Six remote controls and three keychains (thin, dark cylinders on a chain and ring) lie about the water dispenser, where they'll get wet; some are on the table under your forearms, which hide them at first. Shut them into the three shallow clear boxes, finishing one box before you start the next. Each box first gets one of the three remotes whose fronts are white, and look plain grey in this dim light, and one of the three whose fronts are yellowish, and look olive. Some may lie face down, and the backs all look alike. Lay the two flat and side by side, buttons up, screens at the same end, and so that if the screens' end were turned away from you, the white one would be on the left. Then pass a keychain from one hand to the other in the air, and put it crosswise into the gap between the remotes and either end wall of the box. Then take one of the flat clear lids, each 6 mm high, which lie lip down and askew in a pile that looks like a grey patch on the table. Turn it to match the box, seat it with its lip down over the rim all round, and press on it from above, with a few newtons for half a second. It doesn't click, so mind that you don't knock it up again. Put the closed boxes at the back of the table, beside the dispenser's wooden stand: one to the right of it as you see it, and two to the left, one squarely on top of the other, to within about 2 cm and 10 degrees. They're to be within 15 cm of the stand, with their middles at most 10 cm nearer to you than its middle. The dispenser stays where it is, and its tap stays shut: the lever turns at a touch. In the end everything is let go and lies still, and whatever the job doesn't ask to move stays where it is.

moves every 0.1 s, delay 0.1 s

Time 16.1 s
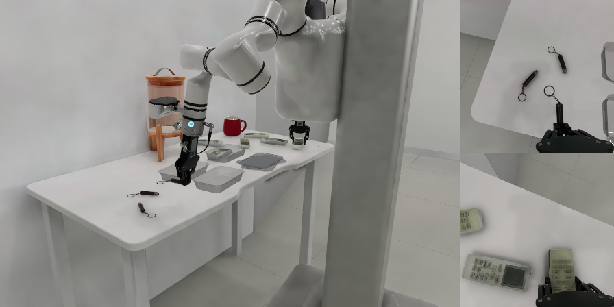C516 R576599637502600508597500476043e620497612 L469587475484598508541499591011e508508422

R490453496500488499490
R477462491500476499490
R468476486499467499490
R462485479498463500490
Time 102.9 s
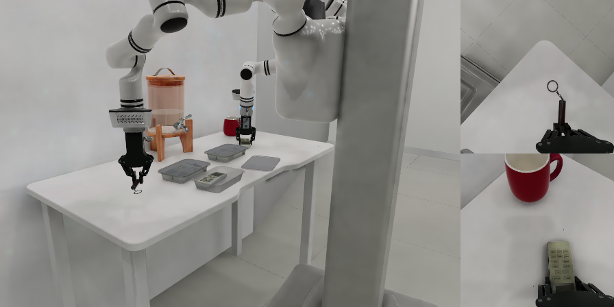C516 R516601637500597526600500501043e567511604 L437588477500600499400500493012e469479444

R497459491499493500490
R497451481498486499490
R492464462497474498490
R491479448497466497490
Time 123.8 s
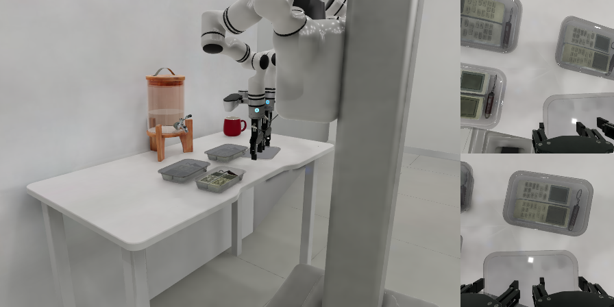C516 R531592584497600492537509592063e572490621 L521591557505599512537487592063e485490510

R469496456497503502500 L466497469500504500500
R468499454497502502500 L465500468500503500500
R468499455496502502500 L466500468501503500500
R468499455496503502500 L466500468501503500500e478502455
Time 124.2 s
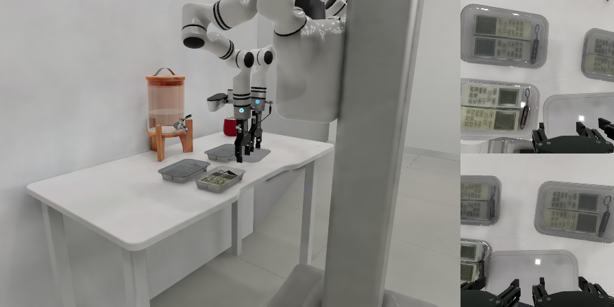C516 R519591569495599489542512590063e560494613 L508591542505599510543489590063e474487496

R468499455496504502500 L466500467500503500500e482503454
R468499454496503502500 L466500466500502500500
R469499454497503502500 L467499467500502500500
R469498454497503502500 L467500467500503500500
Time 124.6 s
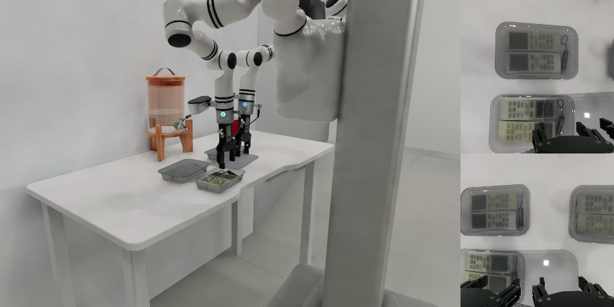C516 R507592553492599487548516586063e549497602 L494591527505600508549491587063e467486479

R469498454497503501500 L467500468501503500500e495496455
R474499460497503501500 L473499473501501500500e498499460
R479499465498502501500 L479500477500500500500
R489499479 L490499491
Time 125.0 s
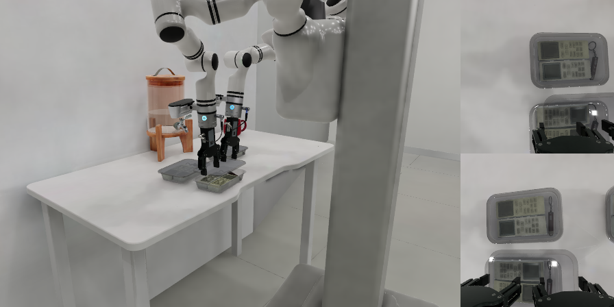C516 R496592539491599486552517584063e541498590 L482592514505600507553492584063e465483465

R496498489 L497499501
R498498495 L502499505
R498498495 L502499505
R498498495 L502499505
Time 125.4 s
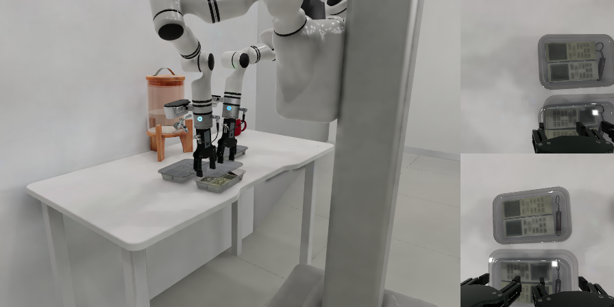C516 R496592538491599486552517584063e539499587 L481592513504600506552492585063e465483463

R498498495 L502499505
R499498495 L502499505
R499498495 L502499505
R503502490 L506503499
R507506485498498501500 L511507494502499499500
R508508483498497501500 L513507492
R506506486 L511505495501499499500e506514487
R503504490e496496497 L506504499e506514490
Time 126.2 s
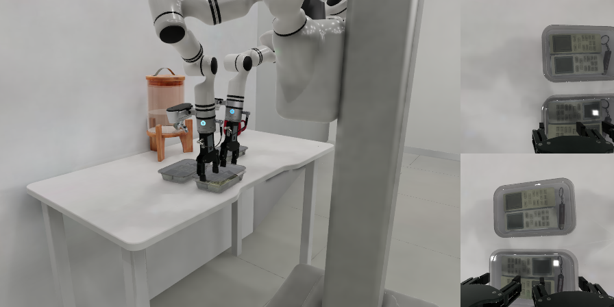C516 R499594534490598485551518584063e539500586 L484595509504600507551492586063e466485460

R501504493e495493498 L506505502
R496502497 L502503505
R496502498 L502503506
R498502497 L502503505
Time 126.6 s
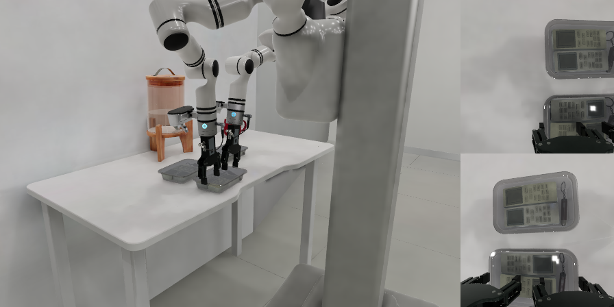C516 R499596533490598485551518584063e539499585 L484597508504600507551492586063e468489458

R499503496 L503503505e504508496
R500502498 L501501502e504507493
R502500500e498493504 L500500500
R503499502e497492506 L499500498
